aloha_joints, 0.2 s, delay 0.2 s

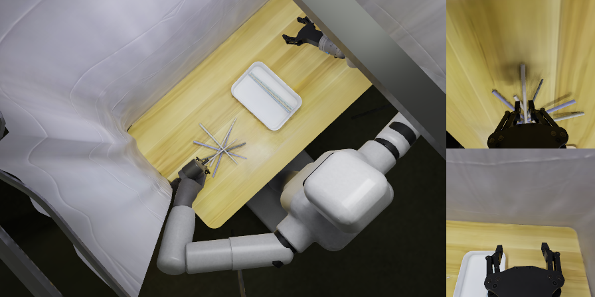R joints -9 65 14 -127 92 51 -35, 471 -325 332, 81 8 -58, 12 -99 2, 72. L joints -99 51 140 -102 144 -25 34, 338 244 51, -1 -13 -99, 100 -8 0, 16. Camera 295 177 1457, 3 -3 -100, -68 -73 0
[-1.729, 0.897, 2.443, -1.777, 2.506, -0.441, 0.597, 0.22, -0.159, 1.130, 0.250, -2.214, 1.604, 0.890, -0.615, 1.00]

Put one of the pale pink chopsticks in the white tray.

[-1.703, 0.881, 2.446, -1.748, 2.510, -0.424, 0.589, 0.22, -0.159, 1.130, 0.250, -2.214, 1.604, 0.890, -0.615, 1.00]
